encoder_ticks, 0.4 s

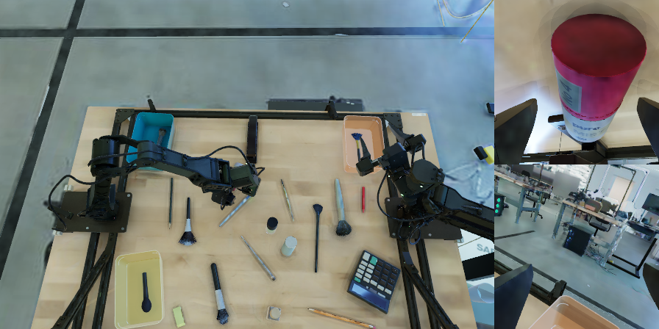R joints -23 3 0 2 45 -20, 190 -333 198, 94 35 -2, 34 -88 34, 80. L joints 9 113 64 -21 -29 126, 137 69 30, 51 -22 -83, 39 92 0, 73. Camera -297 22 1046, 41 1 -91, 2 -100 0
1790,2078,2049,2076,2565,1821,80,2147,3333,2772,1811,1718,3486,73

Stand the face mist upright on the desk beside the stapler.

1790,2078,2049,2076,2565,1821,80,2151,3345,2766,1835,1722,3498,30
